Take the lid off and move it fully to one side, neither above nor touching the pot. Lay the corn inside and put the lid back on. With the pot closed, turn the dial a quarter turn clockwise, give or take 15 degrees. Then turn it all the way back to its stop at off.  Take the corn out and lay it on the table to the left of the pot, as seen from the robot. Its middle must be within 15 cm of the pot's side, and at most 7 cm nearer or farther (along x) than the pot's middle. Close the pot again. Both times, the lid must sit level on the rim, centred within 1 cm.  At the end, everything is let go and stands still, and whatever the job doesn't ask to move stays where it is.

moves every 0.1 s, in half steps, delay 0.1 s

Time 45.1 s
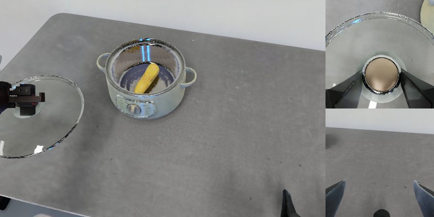C556 R573625282506526596600502494087 L422603327501584555600499500046

L515456519506506501490
L508472515509504502490
L503478514511502502490
L502476516511500502490
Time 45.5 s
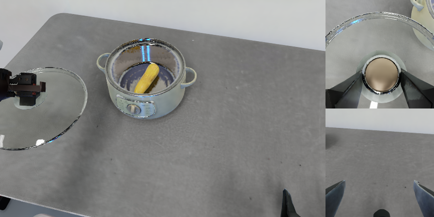C556 R573625282506526596600502494087 L425599328503585553600499496046

L500476516511500502490
L500476516513500501490
L500476516513500501490
L500476516513500501490
L500476516513500501490
L500476516512500499490
L500476516512502499490
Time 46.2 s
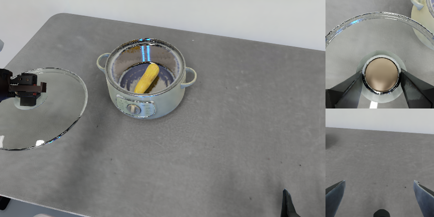C556 R573625282506526596600502494087 L425599328503585553600499496046

L499478515510502500490
L501478512510500500490
L503480512510500500490
L503480512510500500490
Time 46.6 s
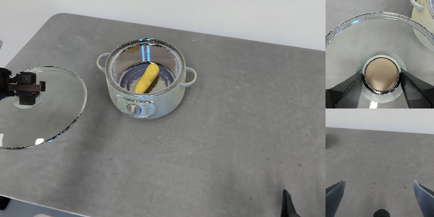C556 R573625282506526596600502494087 L424599328503584554600499496046

L501480512508500500490
L501482512508500500490
L501482512508500500490
L501482512508500500490
L501482512508500500490
L501482512508500500490
L501484512508500500490
L501484512508500500490
L500486510506500501490
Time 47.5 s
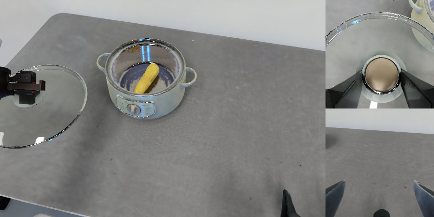C556 R573625282506526596600502494087 L425598329503584555600499496046

L500488508506500501490
L500488508506500501490
L500488508
L500488508
L500488508
L500488508
L500488508
L499490506
L501494504
